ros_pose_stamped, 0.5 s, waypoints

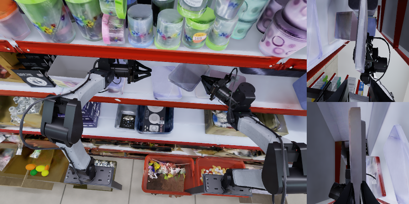R 401 -170 132, 73 68 -6, -7 -1 -100, 9. L 406 77 142, 13 -98 -15, 8 -14 99, 23. Camera -81 37 743, 49 1 -87, 6 -100 3
right_pose: {position: {x: 0.4012, y: -0.1705, z: 0.1316}, orientation: {x: -0.661, y: 0.301, z: -0.262, w: 0.635}}
right_gripper: {position: 0.0095}
left_pose: {position: {x: 0.4062, y: 0.0769, z: 0.1418}, orientation: {x: 0.754, y: 0.072, z: 0.022, w: 0.653}}
left_gripper: {position: 0.0233}

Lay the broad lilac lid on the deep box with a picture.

right_pose: {position: {x: 0.3864, y: -0.2500, z: 0.1223}, orientation: {x: -0.522, y: 0.511, z: -0.478, w: 0.488}}
right_gripper: {position: 0.0000}
left_pose: {position: {x: 0.4349, y: 0.0588, z: 0.0926}, orientation: {x: 0.837, y: 0.062, z: 0.041, w: 0.541}}
left_gripper: {position: 0.0236}
